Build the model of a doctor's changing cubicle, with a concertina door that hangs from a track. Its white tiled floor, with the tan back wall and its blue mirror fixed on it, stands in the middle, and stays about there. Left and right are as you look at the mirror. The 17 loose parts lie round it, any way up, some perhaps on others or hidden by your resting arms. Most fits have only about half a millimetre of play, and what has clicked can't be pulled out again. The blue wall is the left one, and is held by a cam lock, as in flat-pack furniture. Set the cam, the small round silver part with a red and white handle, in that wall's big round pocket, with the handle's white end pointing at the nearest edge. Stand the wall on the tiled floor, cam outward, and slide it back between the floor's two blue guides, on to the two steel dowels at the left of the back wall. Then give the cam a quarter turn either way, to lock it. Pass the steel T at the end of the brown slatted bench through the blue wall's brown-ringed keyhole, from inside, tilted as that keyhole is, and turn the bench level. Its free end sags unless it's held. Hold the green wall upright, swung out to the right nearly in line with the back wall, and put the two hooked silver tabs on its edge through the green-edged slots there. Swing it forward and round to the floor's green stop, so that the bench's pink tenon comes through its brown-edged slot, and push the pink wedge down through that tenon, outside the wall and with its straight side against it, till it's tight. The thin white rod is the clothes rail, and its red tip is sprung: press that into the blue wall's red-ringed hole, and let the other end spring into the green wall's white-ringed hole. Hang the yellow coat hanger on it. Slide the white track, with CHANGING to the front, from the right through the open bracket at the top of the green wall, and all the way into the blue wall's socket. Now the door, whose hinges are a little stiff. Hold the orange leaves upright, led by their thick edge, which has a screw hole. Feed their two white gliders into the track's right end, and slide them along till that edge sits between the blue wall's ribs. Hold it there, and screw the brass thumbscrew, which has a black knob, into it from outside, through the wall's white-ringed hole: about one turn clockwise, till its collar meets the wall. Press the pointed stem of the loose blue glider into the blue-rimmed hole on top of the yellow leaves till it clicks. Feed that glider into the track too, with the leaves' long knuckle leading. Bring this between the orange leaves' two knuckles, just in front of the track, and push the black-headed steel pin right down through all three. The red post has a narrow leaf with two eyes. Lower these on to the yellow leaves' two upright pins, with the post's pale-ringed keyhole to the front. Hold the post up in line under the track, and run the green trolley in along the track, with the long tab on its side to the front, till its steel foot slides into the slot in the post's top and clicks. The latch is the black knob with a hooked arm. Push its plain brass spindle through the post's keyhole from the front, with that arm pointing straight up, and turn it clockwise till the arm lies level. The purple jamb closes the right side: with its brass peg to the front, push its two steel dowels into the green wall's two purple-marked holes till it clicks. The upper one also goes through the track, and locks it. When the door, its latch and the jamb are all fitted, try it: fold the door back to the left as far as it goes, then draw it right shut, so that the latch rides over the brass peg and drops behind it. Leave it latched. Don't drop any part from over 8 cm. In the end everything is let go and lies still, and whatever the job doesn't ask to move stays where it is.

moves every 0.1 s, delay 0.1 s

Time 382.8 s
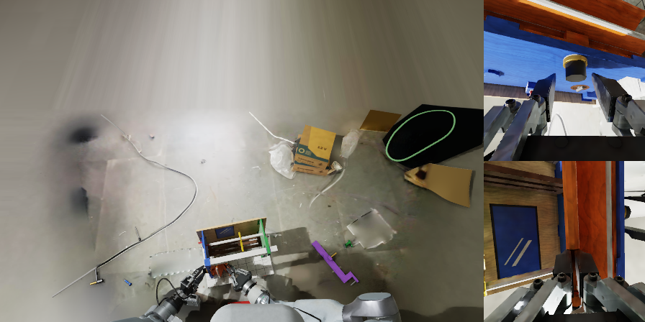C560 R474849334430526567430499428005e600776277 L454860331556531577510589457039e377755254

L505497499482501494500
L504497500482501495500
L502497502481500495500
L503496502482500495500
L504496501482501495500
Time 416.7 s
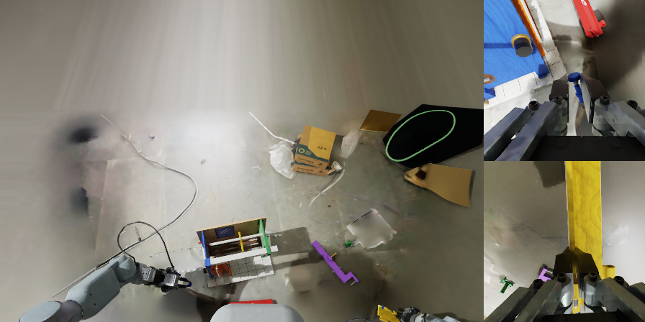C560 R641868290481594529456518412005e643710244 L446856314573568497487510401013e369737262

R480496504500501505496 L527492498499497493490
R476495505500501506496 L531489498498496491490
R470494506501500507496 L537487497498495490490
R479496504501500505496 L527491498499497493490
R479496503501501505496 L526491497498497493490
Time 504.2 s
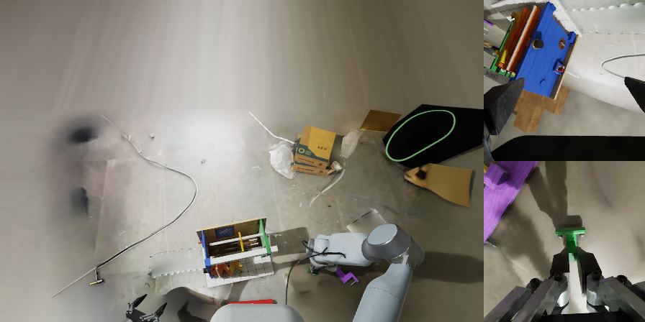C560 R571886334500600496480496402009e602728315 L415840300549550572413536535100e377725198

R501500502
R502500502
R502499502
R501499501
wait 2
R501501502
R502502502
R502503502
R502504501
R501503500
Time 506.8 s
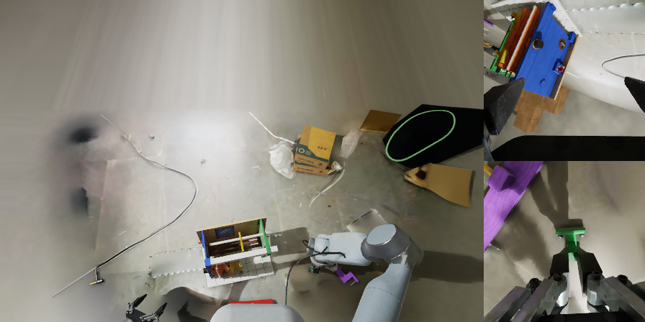C560 R571887335500600496479496402017e602729315 L415840300549550572413536535100e377725198

hold
R500500500501500507500
R499501500502499514500
R505501499503500516500
R503501498502500517500
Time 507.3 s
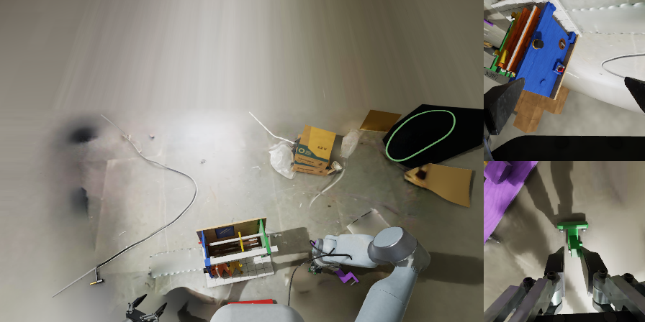C560 R569887336483599500482497402017e607729311 L415840300549550572413536535100e377725198

R504500498502501517500
R503500501503502517500
R504500501503502516500
R503500501503501516500
R504500502503501516500
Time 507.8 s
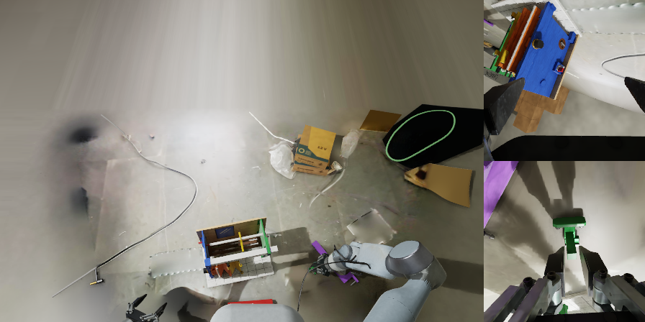C560 R568886335453588505482496402017e615734302 L415840300549550572413536535100e377725198

R504501502503502517500
R505502502503502517500
R506502501503502516500
R506503502502501508500e500523485
R505504502e502510491
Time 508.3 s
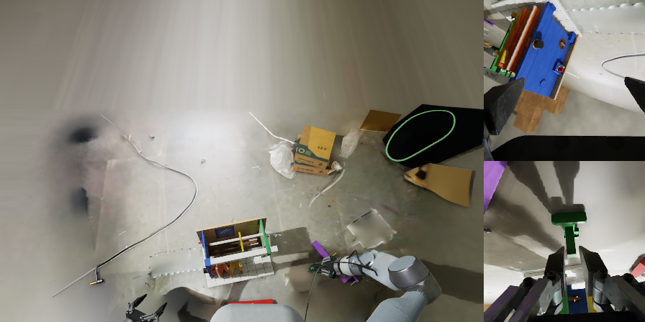C560 R569886335431572509482496402017e616745296 L415840300549550572413536535100e377725198

R501500504
R501500502
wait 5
R500500500
R499500500
R498500501500500500483
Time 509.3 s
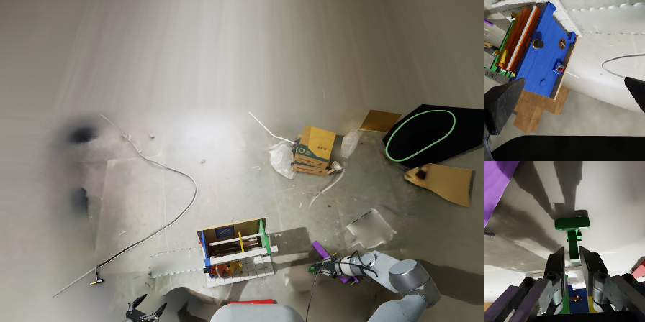C560 R569886336431572510481496402017e616747294 L415840300549550572413536535100e377725198

R498500501500500500483e502502496
R499499501500500501490e503502496
R499499501500501501492
R500500501500501500492
R499499501500500500492
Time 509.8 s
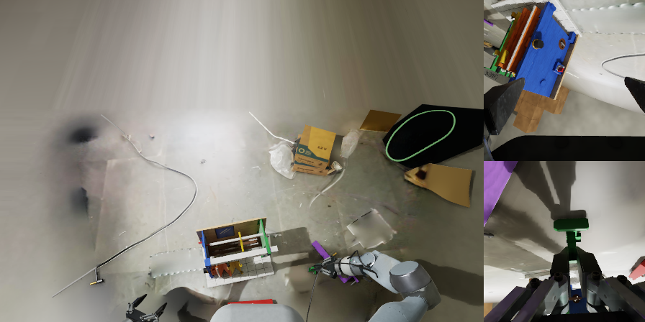C560 R569886336431572510481496402009e617747293 L415840300549550572413536535100e377725198

hold
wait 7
R500487500
R500473500
R497472502498505503492
R492478501495509506492e516492485
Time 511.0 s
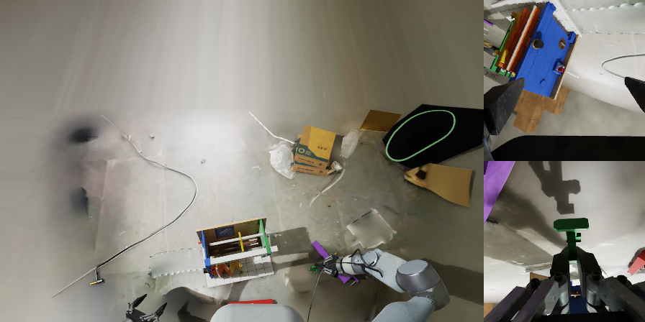C560 R569878337431572511478495403009e621742291 L415840300549550572413536535100e377725198

R491486498491512507492e512502482
R492489501491515508492
R491491500491515509492
R492492498490514509492
R493493498490514508492
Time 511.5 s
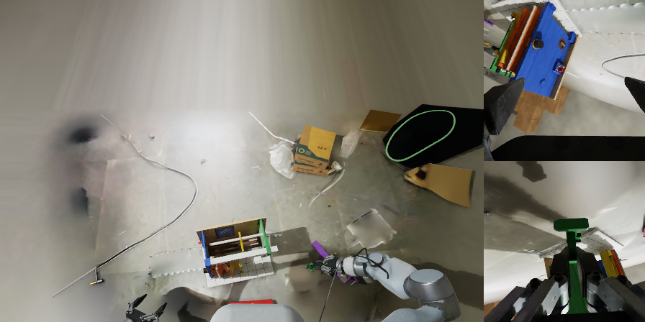C560 R565872337424563518458474413009e625742285 L415840300549550572413536535100e377725198

R493493499490514508492
R493492498490514509492
R493492499490514509492e505506485
R493493498490514509492e505506485
R492492499490514510492
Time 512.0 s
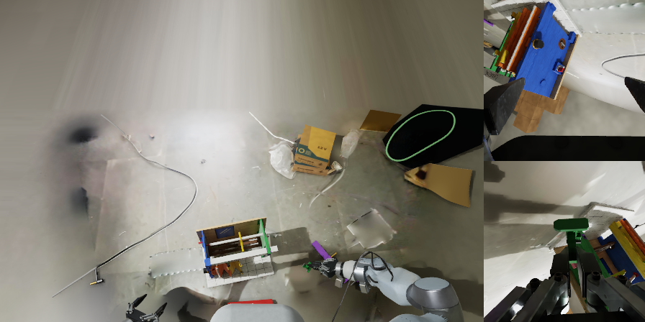C560 R561868337421555528444453432009e627743280 L415840300549550572413536535100e377725198

R493493499490514510492
R494493499490514509492
R493493498490513509492
R492492498490513510492
R493492499490514510492
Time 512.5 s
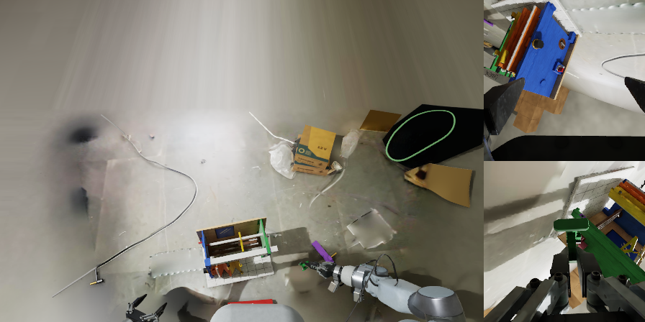C560 R558864337420546539440432457009e629745274 L415840300549550572413536535100e377725198

R494493498490514510492
R494493498490513510492
R493494498490513510492
R494493499491513510492
R493493498490513510492
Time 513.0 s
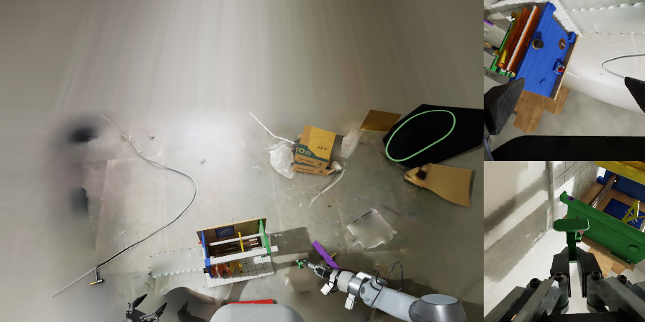C560 R555860338423539551447417484009e630746270 L415840300549550572413536535100e377725198

R494494499490513510492
R493493499490513510492
R494493499490513510492
R494493499490513511492
R496496498495508507492
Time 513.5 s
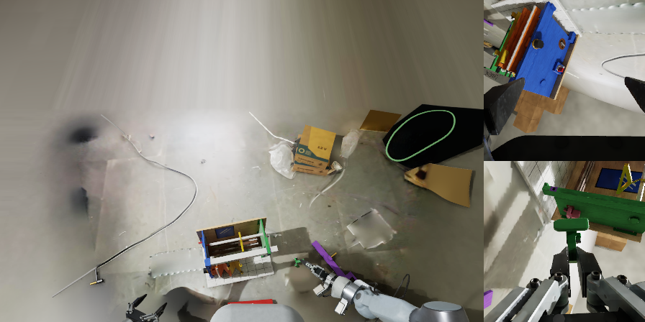C560 R552857339430535562464407511009e631746266 L415840300549550572413536535100e377725198

R497499497
hold
hold
hold
R499498501496506504492
R497495501491511508492
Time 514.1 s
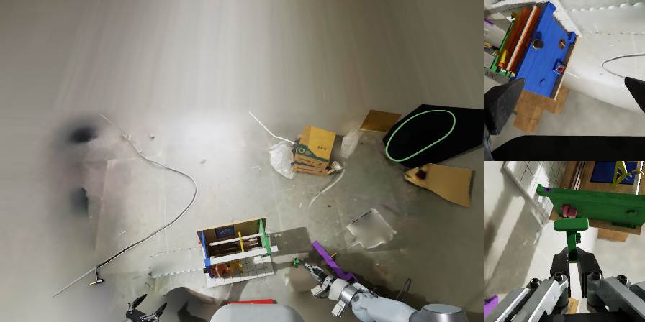C560 R552856339432534565468406515009e631747265 L415840300549550572413536535100e377725198

R493494498490512511492
R492493499490512511492
R493493498490512511492
R492492499491512511492
R493493498490513511492
